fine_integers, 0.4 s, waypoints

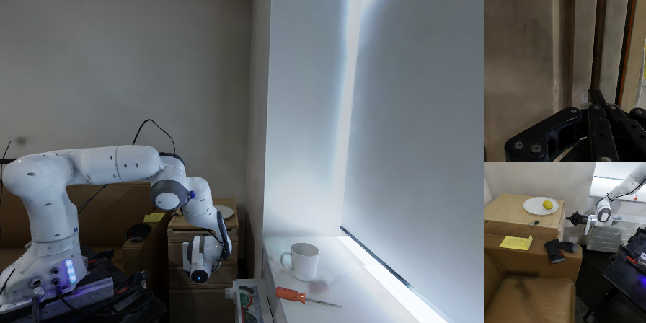R 663 49 135, 75 66 -2, 2 0 100, 1. Camera -200 -848 732, 79 60 -13, 61 -79 2
66286,4883,13478,7946,17392,17140,58

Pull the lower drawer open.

66659,4830,12516,7867,17214,17187,0
